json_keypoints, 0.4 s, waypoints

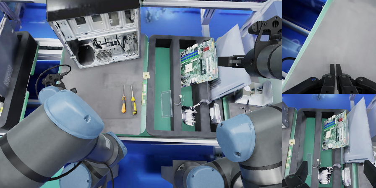R 370 -289 443, 48 2 -87, 3 -100 -1, 88. L 383 384 35, 34 17 -92, 44 -90 -1, 4. Camera 63 3 994, 33 0 -94, 2 -100 1
{"right": {"points": [311.5, -291.3, 547.9, 368.3, -235.1, 443.4, 371.1, -342.7, 442.6]}, "left": {"points": [341.9, 363.0, 146.1, 388.3, 373.2, 35.3, 377.8, 394.7, 35.4]}}

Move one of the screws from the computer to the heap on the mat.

{"left": {"points": [320.0, 381.7, 129.5, 362.9, 390.3, 17.4, 354.4, 408.5, 17.3]}}
